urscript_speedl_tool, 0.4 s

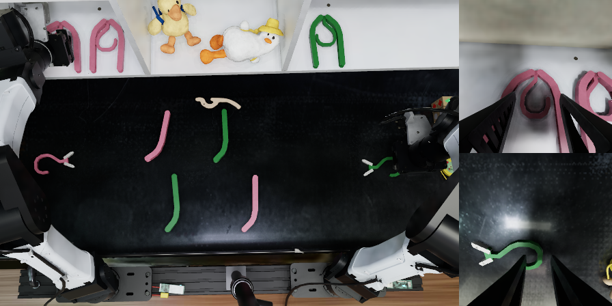R 411 869 192, 0 100 0, 100 0 6, 31. L -371 759 449, -2 65 76, 100 -2 4, 57. Camera 891, 1 97 24, 100 -1 0

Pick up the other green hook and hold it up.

speedl(in_tool([-0.001, 0.000, 0.000, -0.01, 0.00, 0.00]), a=5) # right
rq_move(173) # right
speedl(in_tool([0.000, 0.000, 0.002, 0.00, 0.00, 0.00]), a=5) # left
rq_move(100) # left
